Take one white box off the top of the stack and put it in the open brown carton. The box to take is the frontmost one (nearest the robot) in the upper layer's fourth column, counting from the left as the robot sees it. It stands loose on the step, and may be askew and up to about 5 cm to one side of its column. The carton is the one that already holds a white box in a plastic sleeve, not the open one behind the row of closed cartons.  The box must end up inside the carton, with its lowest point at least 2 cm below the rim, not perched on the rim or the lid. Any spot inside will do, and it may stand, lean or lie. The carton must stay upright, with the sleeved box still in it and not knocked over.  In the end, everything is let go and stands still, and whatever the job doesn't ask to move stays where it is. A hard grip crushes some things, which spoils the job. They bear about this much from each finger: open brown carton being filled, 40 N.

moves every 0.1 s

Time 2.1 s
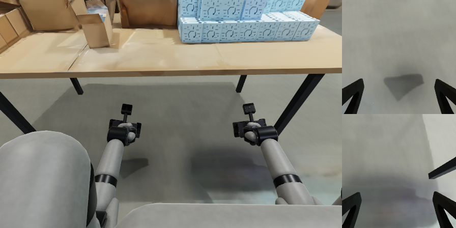C545 R591656386514567573598479500089e577603269 L448657385487567573598520500089e459604268

R500503491 L499494491499502498460 B500500501
R498510481498500501500 L498488483498503496460
R498517467495500501500 L494481470496506495465
R498523457493501501500 L494479460494508494486
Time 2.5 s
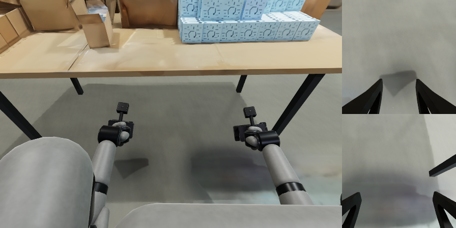C545 R590658380513568572598479501089e578605263 L448649378497569572599512493040e453604261

R497527448493501502500 L493469456493513494500
R497529443493501502500 L492462456493517493500
R499530439492501501500 L490455466494520496500
R498529439492501501500e493506454 L492454475494523499500
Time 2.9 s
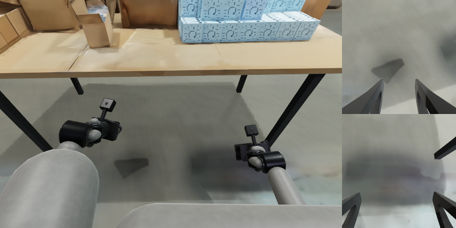C545 R589667359512573567598481502089e578608247 L446632363521574564595501468039e437597250

R498527440493501501500e491504455 L492455486494524501500
R496528440493501502500 L490455495495524503500
R494529440492500502500 L490455500497524504500
R496527441493500502500 L488452504498524504500
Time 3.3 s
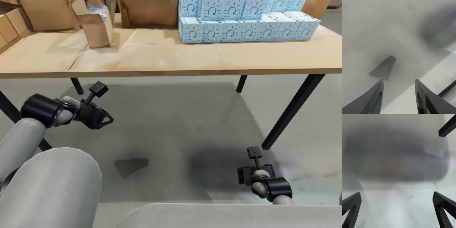C545 R588677337513579560598482503089e576608230 L444613360540578549578500437039e420580252

R496523449494500502500 L490458503497522503500
R495520453495500502500 L490461502498519503500
R495515465496500502500 L491469502498514503500
R496512472497500502500 L493477502498511502500
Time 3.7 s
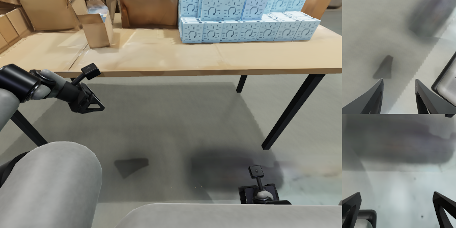C545 R587684321512583555599483504089e575606220 L441599361548580535560500420039e413565256

R497506485 L496488501499506501500
R499501495 L498497500
R498500498
R498500499 L499502499
R498500499 L498502499
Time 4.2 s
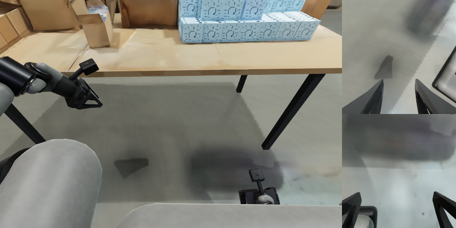C545 R587685319511583555599484504089e575605218 L440597362549580534557500418039e412563257

R498501499 L499501499
R499501498
hold
hold
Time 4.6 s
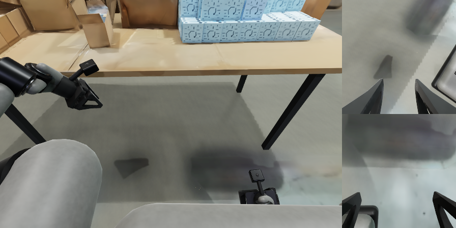C545 R586685318511583555599484504089e575605218 L440597361549581533557500418039e412562257

R500493500e500493500 L499493500e500493500
R500486500e500486500 L499486500e500486500
R500480500e500480500 L499480501e500480500
R500478500e500478500 L499477501e500478500
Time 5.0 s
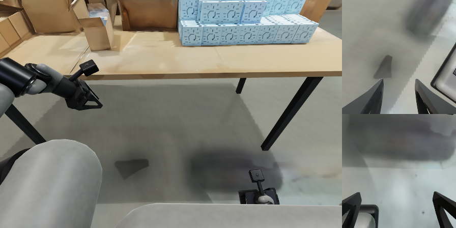C545 R586685318511583555599485504089e575605218 L440597361549581533557499418039e412563257

R500478500e500478501 L499477501e500478500
R500478500e500478500 L500478500e500478500
R500478500e500478500 L500477501e500478500
R500478500e500478500 L500477501e500478500
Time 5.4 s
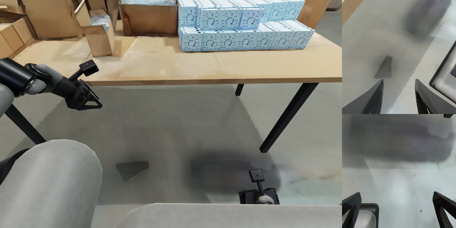C545 R586685318511583555599485504089e575605218 L440597361549581533557499418039e412563257

R500478500e500478501 L500477501e500478500
R500478500e500478500 L500477501e500478500
R500478500e500478500 L500478501e500478500
R500478500e500478500 L500478500e500478500
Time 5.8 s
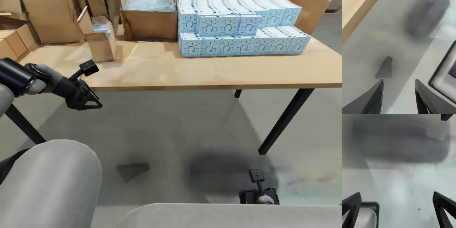C545 R586685318511583555599485504089e575605218 L440597361549581533557499418039e412563257

R500478500e500478500 L500477501e500478500
R500478500e500478500 L500477501e500478500
R500478500e500478500 L499477501e500478500
R500478500e500478500 L500478501e500478500
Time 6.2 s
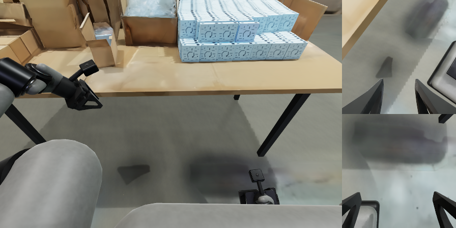C545 R586685318511583555599485504089e575605218 L440597361549581533557499418039e412563257

R500478500e500478500 L500478501e500478500
R500478500e500478500 L499477501e500478500
R500478500e500478500 L500477501e500478500
R500478500e500478500 L500477501e500478500
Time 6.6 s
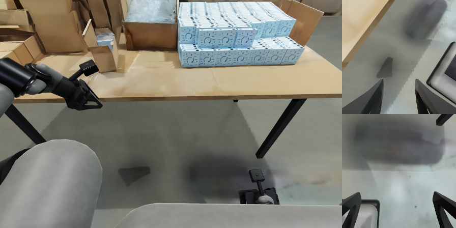C545 R586685318511583555599485504089e575605218 L440597361549581533557499418039e412563257

R500478500e500478500 L500478501e500478500
R500478500e500478500 L500477501e500478500
R500478500e500478500 L500477501e500478500
R500478500e500478500 L500477501e500478500
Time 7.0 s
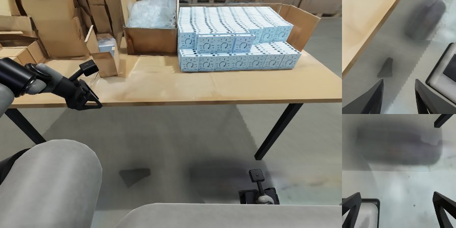C545 R586685318511583555599485504089e575605218 L440597361549581533557499418039e412563257

R500478500e500478500 L500477501e500478500
R500478500e500478500 L500477501e500478500
R500478500e500478500 L500478500e500478500
R500478500e500478500 L500478500e500478500
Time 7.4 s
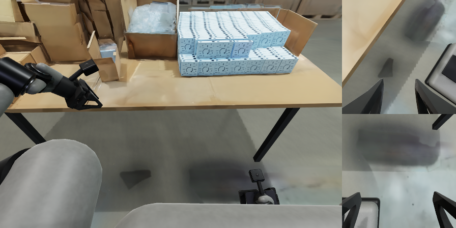C545 R586685318511583555599485504089e575605218 L440597361549581533557499418039e412563257

R500478500e500478500 L500478500e500478500
R500478500e500478500 L499478500e500478500
R500478500e500478500 L499478500e500478500
R500478500e500478500 L500478500e500478500
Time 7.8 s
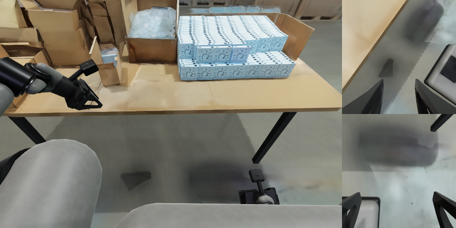C545 R586685318511583555599485504089e575605218 L440597361549581533557499418039e412563257

R500478500e500478500 L500478500e500478500
R500478500e500478500 L499478500e500478500
R500478500e500478500 L499478500e500478500
R500478500e500478500 L500478500e500478500
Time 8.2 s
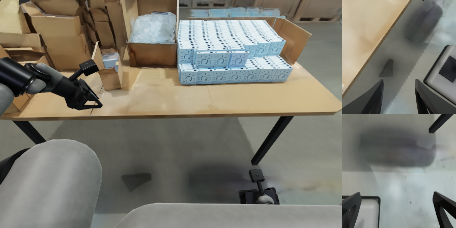C545 R586685318511583555599485504089e575606218 L440597361549581533557499418039e412563257

R500482500e500482500 L500482500e500482500
R500489500e500489500 L499489500e500489500
R501497498e500494501 L499495501e500496500
R501501496e500496501 Le501498500
